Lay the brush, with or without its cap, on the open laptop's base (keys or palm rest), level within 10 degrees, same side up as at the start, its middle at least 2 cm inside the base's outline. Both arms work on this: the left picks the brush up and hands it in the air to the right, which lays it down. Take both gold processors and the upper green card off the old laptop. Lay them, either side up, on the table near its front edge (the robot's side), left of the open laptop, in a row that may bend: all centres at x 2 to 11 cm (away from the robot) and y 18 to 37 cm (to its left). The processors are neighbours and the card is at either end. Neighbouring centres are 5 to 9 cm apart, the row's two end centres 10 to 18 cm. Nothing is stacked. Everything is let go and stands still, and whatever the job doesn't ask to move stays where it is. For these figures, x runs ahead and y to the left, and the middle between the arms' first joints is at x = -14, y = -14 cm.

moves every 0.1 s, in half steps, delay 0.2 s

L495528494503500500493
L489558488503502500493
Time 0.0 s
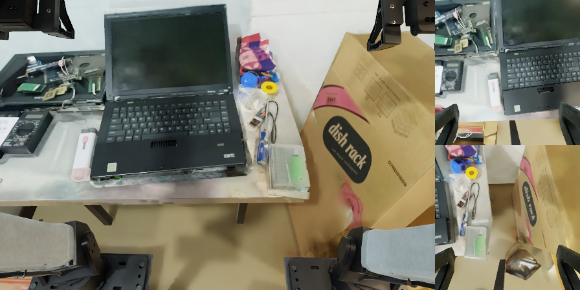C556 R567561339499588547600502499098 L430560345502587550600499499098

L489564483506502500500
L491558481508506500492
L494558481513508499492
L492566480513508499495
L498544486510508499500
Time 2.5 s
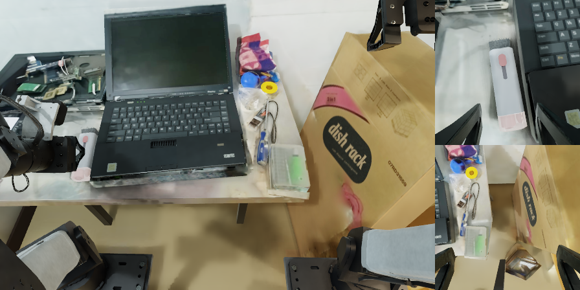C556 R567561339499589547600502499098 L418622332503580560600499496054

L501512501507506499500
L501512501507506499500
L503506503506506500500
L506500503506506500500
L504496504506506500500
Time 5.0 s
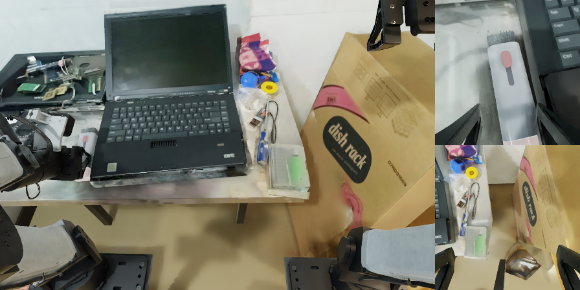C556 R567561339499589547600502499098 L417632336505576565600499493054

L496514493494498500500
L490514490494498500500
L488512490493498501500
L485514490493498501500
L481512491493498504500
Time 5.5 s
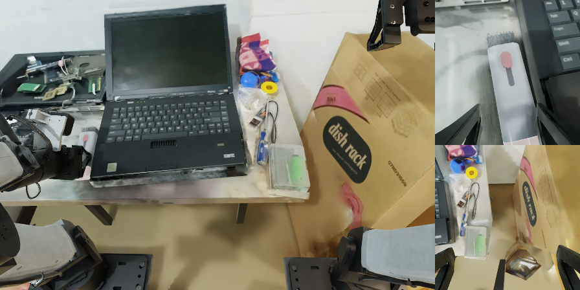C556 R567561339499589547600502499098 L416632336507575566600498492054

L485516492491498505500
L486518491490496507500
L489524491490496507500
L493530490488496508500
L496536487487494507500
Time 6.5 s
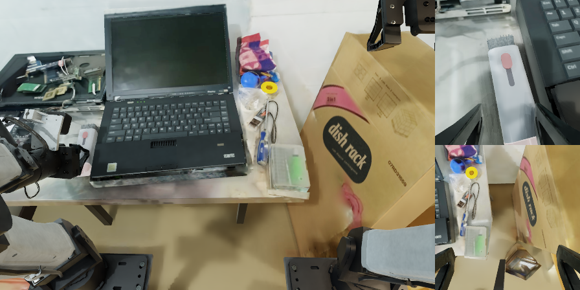C556 R567561339499589547600502499098 L416632339509571570599498490049

L495540472479490503488
L493540471479490506488
L491540470479490506488
L494540470477490505488
L497538470479492503488
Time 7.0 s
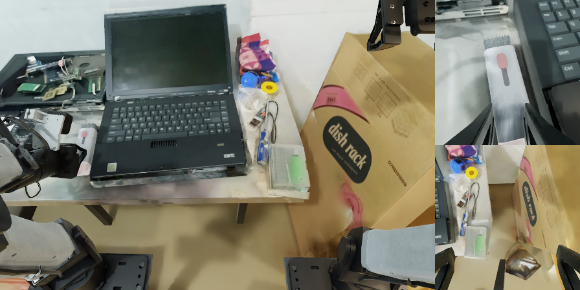C556 R567561339499589547600502499098 L416632339509571570599498490027

L497538470479492503488
L500538470480494502490
L502538470480494499492
L505538470480494499494
L508538471482494498495
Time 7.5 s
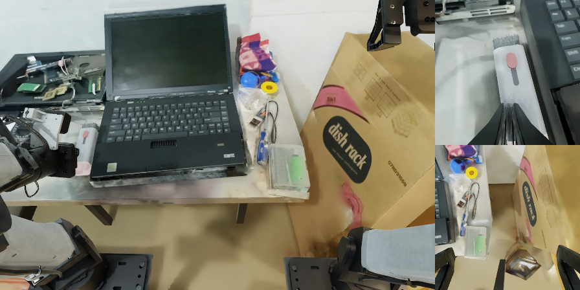C556 R567561339499589547600502499098 L414632339505571570600501491005

L511538471480496496500
L511538471482496495500
L511538471482496495500
L511538471482496495504
L511526471482496495500
L511514471482496495500
L511492471483496497500
L505468479486496499500
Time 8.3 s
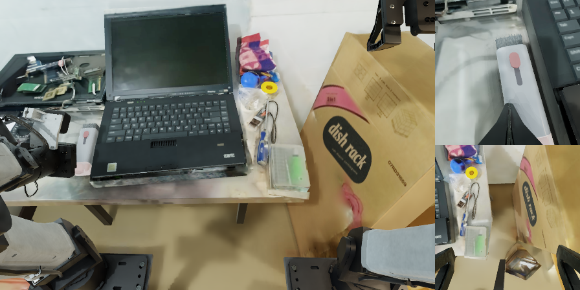C556 R567561339499589547600502499098 L414632338506573568600500492000

L496436490491496503500
L487404507500498508500
L478408526512500513500
L476428533516500515500
L485458522510500507500
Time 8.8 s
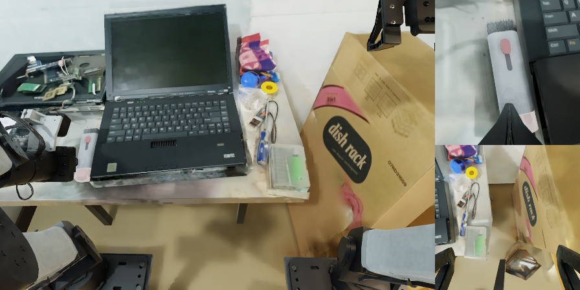C556 R567561339499589547600502499098 L417625332507580560600495494000

L489466518507500507500
L489466518508500506500
L488464519510500507500
L491470517508502506500
L497480511506502503500
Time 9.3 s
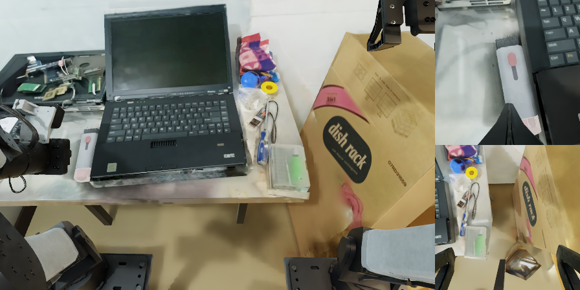C556 R567561339499589547600502499098 L416623334506579561600497494000

L500492506
L501496501
hold
hold
hold
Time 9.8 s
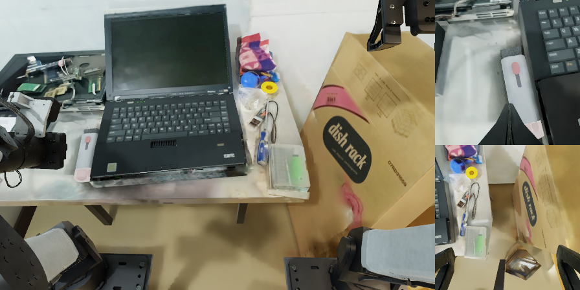C556 R567561339499589547600502499098 L415621335505578563600499494000

hold
L512510478490500501500
L522522453480500502500
L525530436474500505500
L522542427470498506500
L522554427467498506500
L524564429466498504500
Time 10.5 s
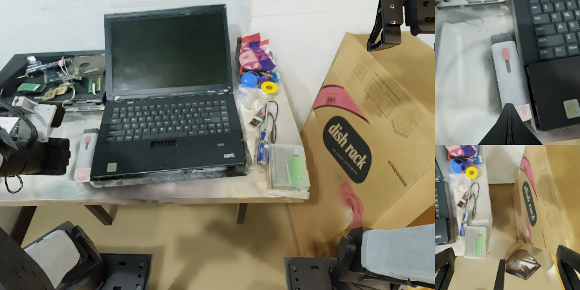C556 R567561339499589547600502499098 L419621328505583555600498494000

L516566444469498505500
L510566458473498503500
L508568468476498501500
L507570472476496501500
L506562483482496501500
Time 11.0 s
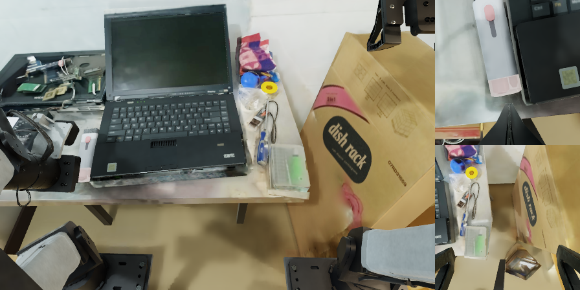C556 R567561339499589547600502499098 L422628321504590543600500492000

L504552493486494499500
L501540501490494498500
L500534503492494497500
L487528501494498497500
L479528498494502497500
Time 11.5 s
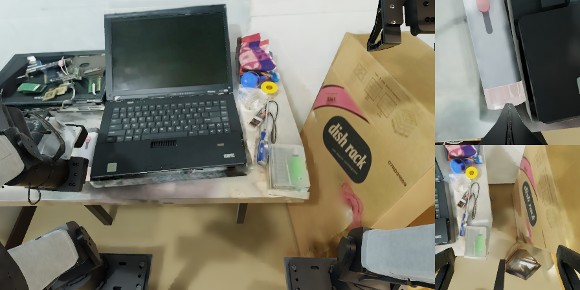C556 R567561339499589547600502499098 L422633324503591542600501491000

L473528498494506497500
L468528495494510497500
L466526496494510500500
L463526496493510501500
L462526497493510504500
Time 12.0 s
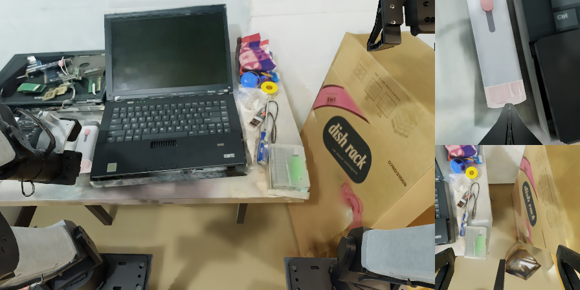C556 R567561339499589547600502499098 L417633329508589545599498486000

L460526499493508504500
L472518499496506504500
L480508502
L487490495508502509517
L489474491515500516517
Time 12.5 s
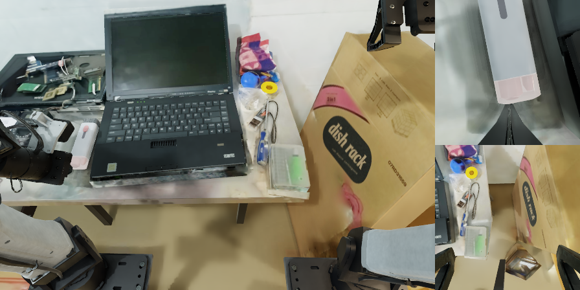C556 R567561339499589547600502499098 L412636330509590542598499481000

L494456500524500514534
L506458503527502505524
L518472516523504484535
L526480531522508468525
L522492526517508471511
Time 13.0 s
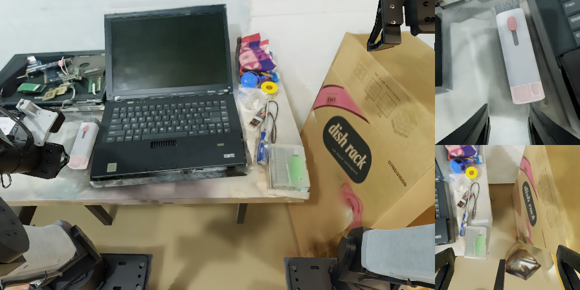C556 R567561339499589547600502499098 L410625333503583556598510480052

L511496517511504479500
L505500506506500489500
L500502503502498493500
L497504500
L497504500
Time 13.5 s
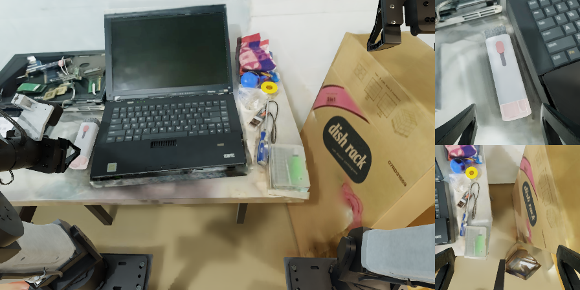C556 R567561339499589547600502499098 L413624336515578561597500477063

L496506498
L497504500
hold
hold
hold
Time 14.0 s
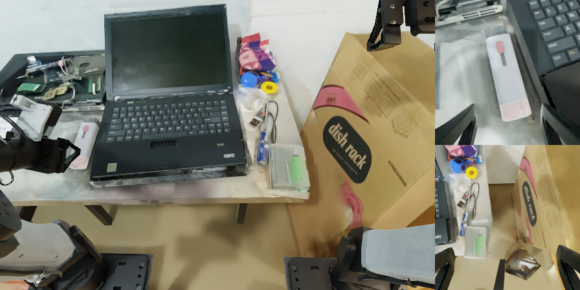C556 R567561339499589547600502499098 L413624336515578561597498477063

L504504510508492506500
L508506520518486511500
L522520518519478509500
L534532513517474506500
L527536500504478499500
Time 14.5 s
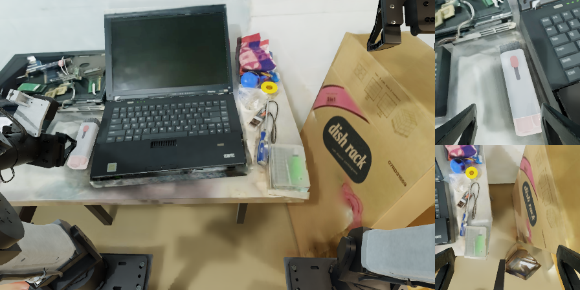C556 R567561339499589547600502499098 L411622342506569572598510483063

L516538485492482491500
L506538483485486492500
L508540488485492492500
L507550490482496492500
L506548495482498492500
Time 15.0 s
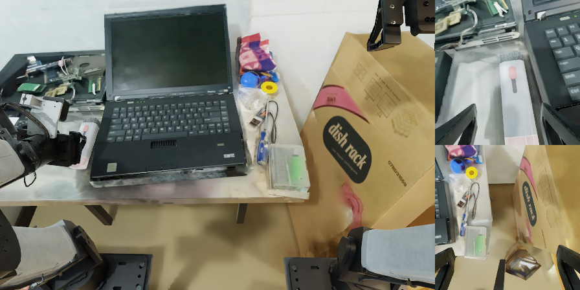C556 R567561339499589547600502499098 L414626344500567574599508492063

L504546499480500494500
L501536504483500494500
L498530507486500497500
L501530504486500497500
L501520501489500500494
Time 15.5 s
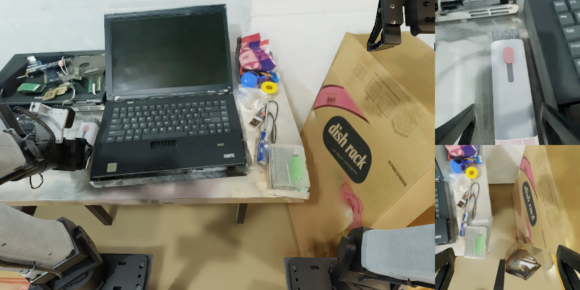C556 R567561339499589547600502499098 L414635343505575566600500492063

L503512500493500501494
L501504499496500504488
L504506496496502504488
L504506496496502504488
L504506496496502501488
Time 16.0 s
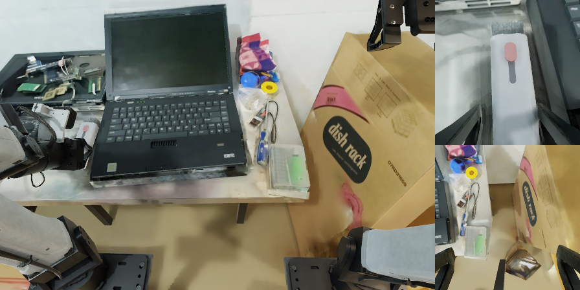C556 R567561339499589547600502499098 L414636344506576564600498493048

L503506497496500501488
L502504496496500501488
L502504496496500501494
L502504496497500500494
L502494496499500501494
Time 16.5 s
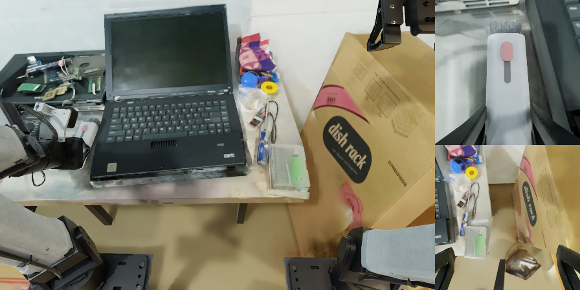C556 R567561339499589547600502499098 L414636344506577564600499492040

L502480496499500501504
L500458497
L499438501
L494410511507500504500
L489386521514502506500
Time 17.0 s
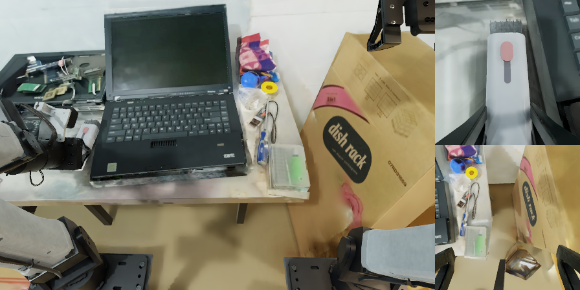C556 R567561339499589547600502499098 L416634341507581558600496493040

L488406525517502506500
L489440524517502506500
L497472514511502503500
L498480510508502500500
L498480510508502500500
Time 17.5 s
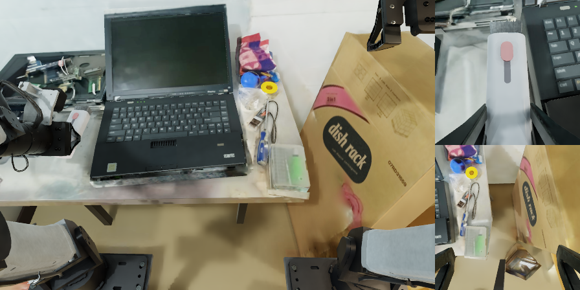C556 R567561339499589547600502499098 L414623342505580560600499493040

L498480510508502500500
L498480510508502500500
L500482508508502500500
L500488508
L500494506
L498496504
L497498503
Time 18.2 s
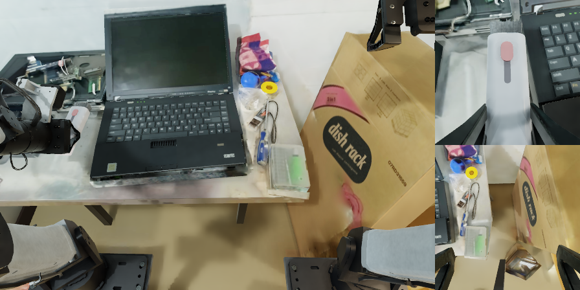C556 R567561339499589546600502499098 L415621343506578562600498492040

hold
hold
hold
hold
R473514500493508504500 L523498495499512501500
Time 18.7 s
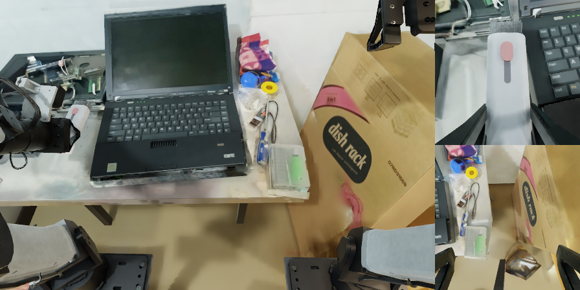C556 R567561339499589546600502499098 L415620344506577563600499491040

R448526502486518508500 L547494492499524501500
R448530502486520508500 L547494489499526499500
R449538501481530509495 L558492492500532500500
R445542499478534509495 L567492490500536500500
R442542499478534509500 L567490490500536500500
R442544499477538510500 L568488488500538500500
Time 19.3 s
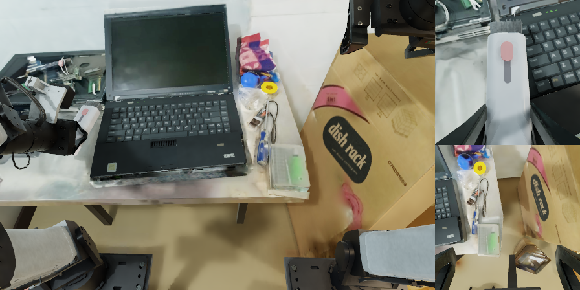C556 R555566340497592540599506492094 L422619342515578561597499477040

R438544501477540510500 L571490488500540500500
R442540499478536509500 L567490490501538499500
R441542501478538509493 L567490490501538499500
R435540500480538511493 L571490488500540500500
R438536501481536509500 L568490488500538500500
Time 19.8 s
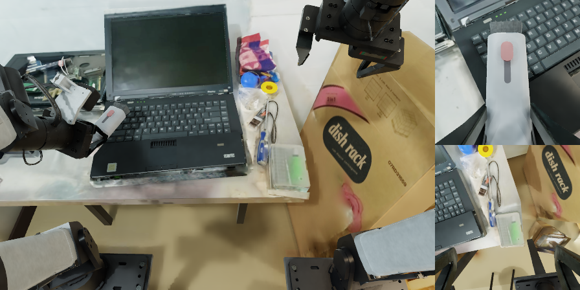C556 R541574341496596526596511474090 L435617340529578556589499455040

R435536500481536509500 L567488487501538499500
R431536502480536511500 L570490484501538499500
R433530502483534511500 L567490484499536499500
R428528504483534514494 L567490484499536499500
R421524506484534515494 L569490483499538499500
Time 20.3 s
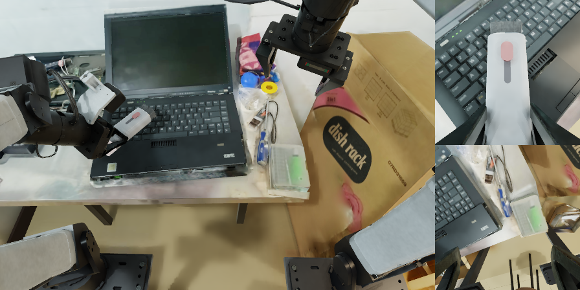C556 R528583341496599513589509456087 L448615339542578547575500434040

R422520507484532515500 L566494483497536497500
R419524507484532515500 L567496481496536498500
R415524508484534515500 L569498480494538497500
R418522508485532516500 L563500480493534498500
R416524510485532516493 L542504483493522498500
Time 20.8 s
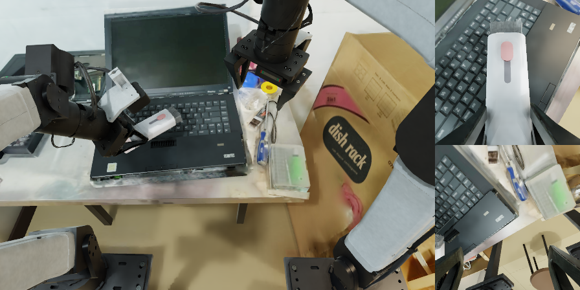C556 R514590341492600501579507439082 L460612337552577537557502418040

R412524508482532516493 L522506488493512498500
R416522507484530515500 L510508488493506498500
R413524507482530516500 L509508489493504498500
R416524507482530516500 L508510488493504498500
R418522505484528515500 L508510488493504498500
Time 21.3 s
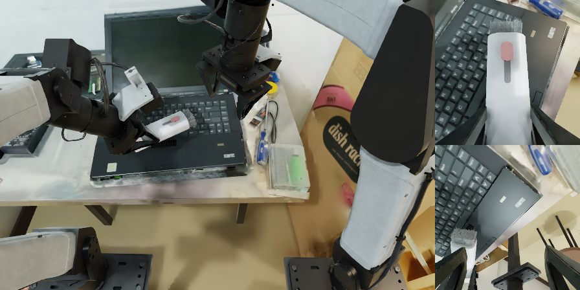C556 R500597342485599492567504426075 L464611336555577533550502413040

R439512502487522512500 L507508490493504498500
R446508504491518511493 L504506493
R449504507491516511493 L503502497
R450508505493514510500
R455510504491512508500
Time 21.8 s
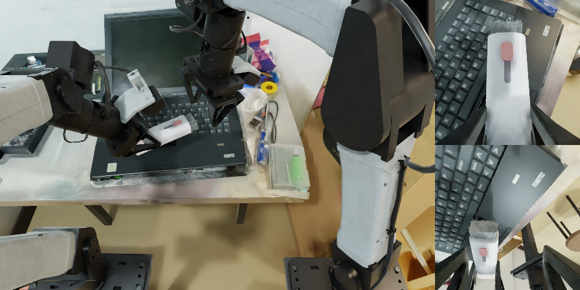C556 R490601343478597486556501417069 L465612335556578529548499412040

R460506504494512508500
R463504504496510507500
R465502503496508507500
R465502503496508507500
R466504504496506507500
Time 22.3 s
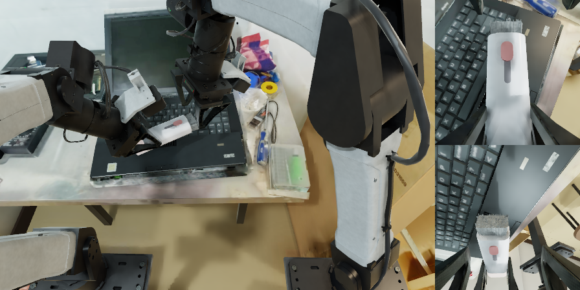C556 R485604343475595484550498414069 L466612335556578529548499412040

R470502503497506506500
R476500503500504506500
R479498503
R483496502
R484498501
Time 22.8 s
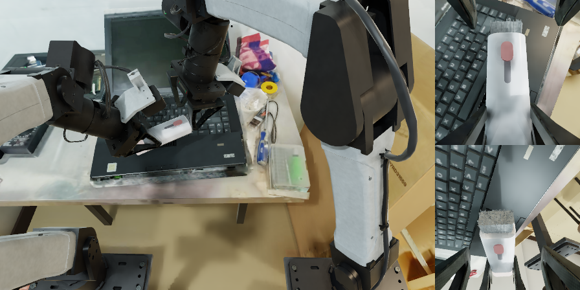C556 R483605343473595483547498412069 L466612335556578529548499412040

R484498501
R486498502
R491498503
R494500503
R499500501
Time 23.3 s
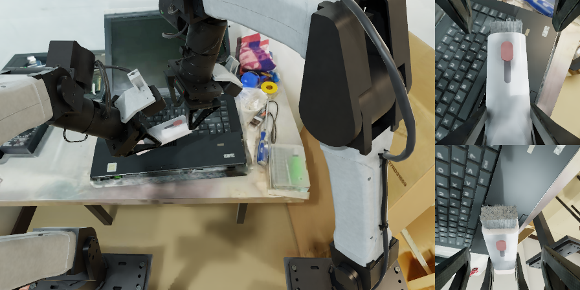C556 R481605343472594483547498412069 L466612335556578529548499412040

hold
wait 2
R496510498
R492522497
R495522494
R501532486493500496500
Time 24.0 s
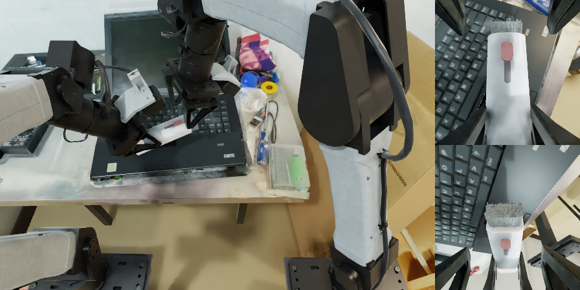C556 R479605344470594486547502412069 L466612335556578529548499412040

R502538485492502494500
R503540483492502494500
R506534483492500494500
R508530485492500494500
R506532486495500494500
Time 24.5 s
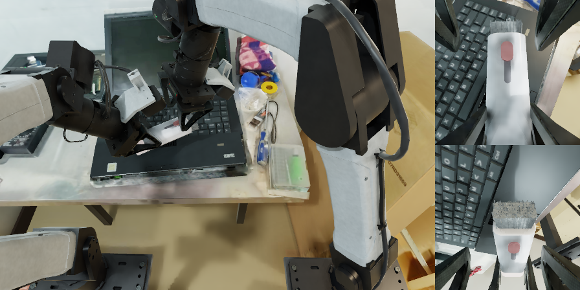C556 R477608344469594485547502412069 L466612335556578529548499412040

R505536485495500494500
R505536482493502493500
R509530483493502493500
R512526486493502493494
R513522488493500493494
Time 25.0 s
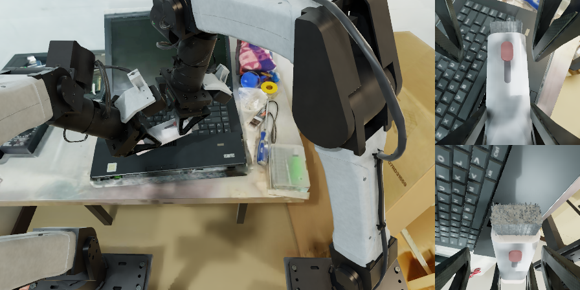C556 R476610344469594485547502412069 L466612335556578529548499412040

R513522488495500494488
R512520489495500494488
R513518488495500494488
R510512493496500496488
R509508495497500497488
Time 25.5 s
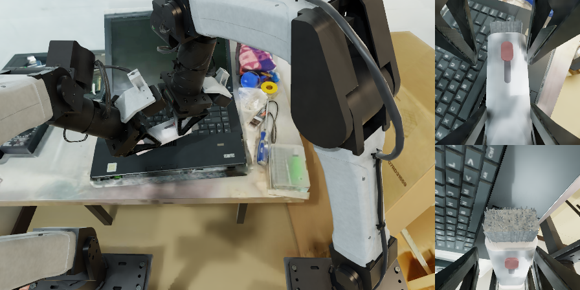C556 R476612343470594484547500412049 L465612335556578529548499412040

R506506497499500499488
R506504500500500497488
R504502502501500499494
R504502502501500499494
R504502502501500499494 L503498500501500499532
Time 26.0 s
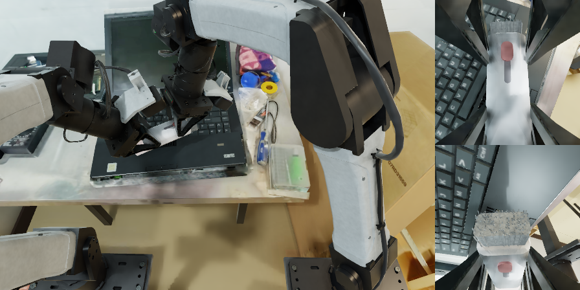C556 R476613342470594482547498412040 L465612335555578529548499412040

R504502502501500499504 L503498500501500499532
R501496504 L500500500500500500518
R498494504 L496502501
R496492504 L494502503
R497492503 L494504503
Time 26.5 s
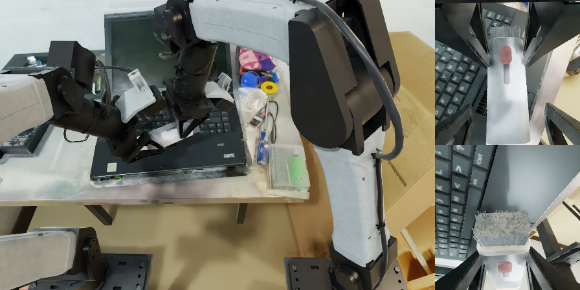C556 R477614341472594482547497412040 L466612335557577528547497412071

R497492503 L494502503
R496494501 L496504501
R496494501 L496502501
R497494503 L496502501
R499494501
R499494501
R499494501
R499494501
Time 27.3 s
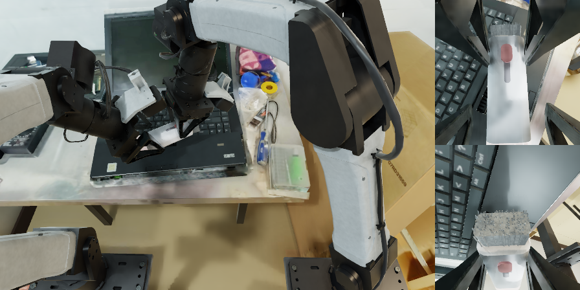C556 R477614342472594482547497412040 L466612335556578529548498412071

R499494501
R499494501
R499494501
R499494501
R499494501
R499494501 L483476494
R499494501 L468450489
R499496501 L465442492
R499514501 L453452511507492502500
R499534501 L440474520503480503500
R502538496 L448488518499480501500
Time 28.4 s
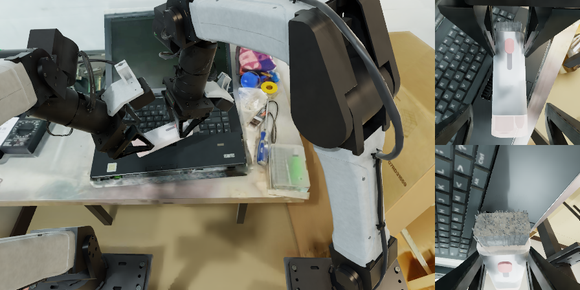C556 R477614342471594483547499412040 L460605334554579529551497414071

R512552483492500494500 L443502521491478503500
R512560483492500494500 L435514525487474504500
R510560485492500494500 L435516527488474505500
R513558482492500494500 L432518527487472507500
R513554482490500493500 L427516533487468507500
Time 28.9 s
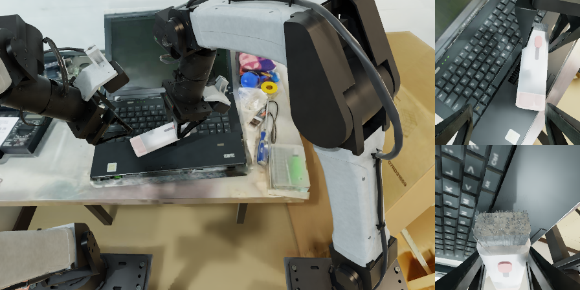C556 R475618344469594486547503412040 L447604340547581536564497424071

R515550481490500493500 L431516531488468505500
R512548483490500493500 L428518534488466505500
R515552484490500493500 L425518537488466505500
R513552482490500493500 L427520536488466505500
R515550481489500491500 L427522536488466505500
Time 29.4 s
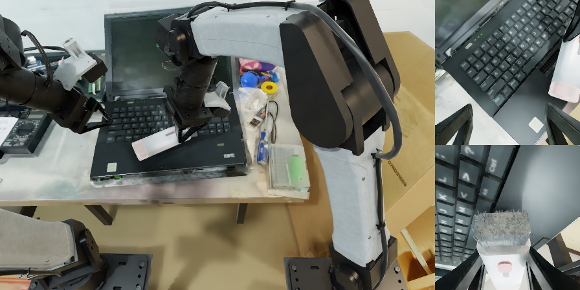C556 R475621344468594487547504412040 L434606347536585540578496438071

R515544481489500491500 L425524540486464505500
R515542484489500491500 L425524540486464505500
R515542484489500491535 L424528541486464505494
R513542482489500491535 L424528541487464504494
R513542482489500491519 L422530542488464505500
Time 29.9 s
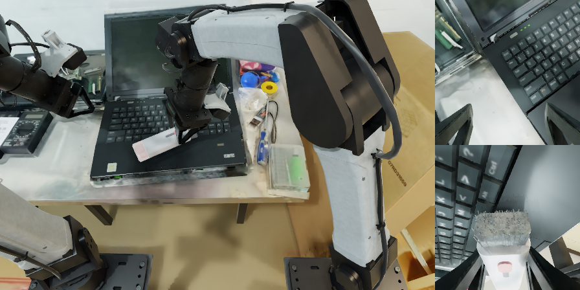C556 R475622344468594487547504412055 L420609356524588541589497455069

R513538485490502493500 L422532542487464504493
R509528489493502496500 L423532544486464505494
R503512494 L420534547486462505500
L442528529490472504500
R500484500503500503500 L441530528490472504494
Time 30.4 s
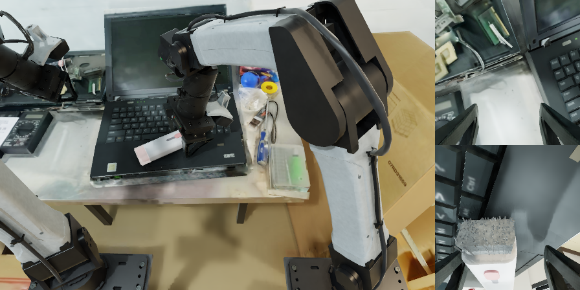C556 R477627341471594483547498412074 L406613368513591539596498474061

R500466500505500506500 L438530533490470504494
R499450501510500507500 L426536544488466505500
R497450500510500507500 L444534525489474502500
R507430504510500507500 L444534525489472502494
R517416506508500506500 L438534530487470504494
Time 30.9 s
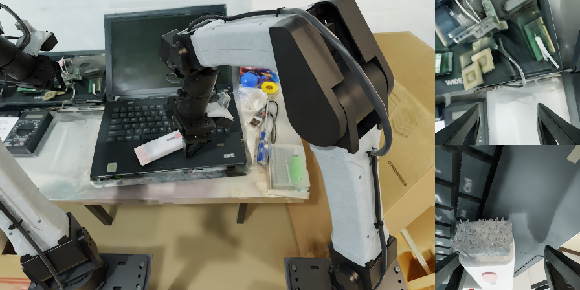C556 R477626341471594484547499412074 L395617377504593537599500489055

R521404511508500506500 L428538540487466504495
R508412520512500510500 L447540516486474502500
R520404525512500510500 L468532497489482500500
R532406517508498506500 L485522487492488500500
R537404520508498506500 L488516490494492500500
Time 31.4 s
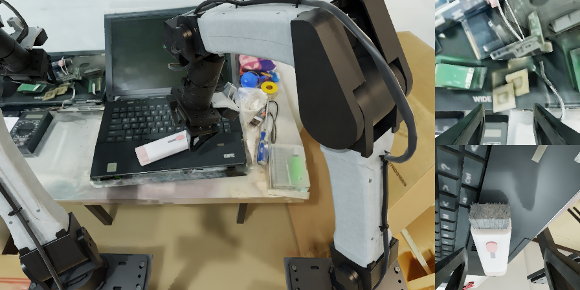C556 R481619340472594482547497412074 L386620384497594535600503502048

R520418522512498510500 L489518488493494498500
R518426516512498510500 L490516490494494500500
R519432509511498509500 L492516491494496500500
R522432509510498507500 L496514493
R519432512511498509500 L500510494
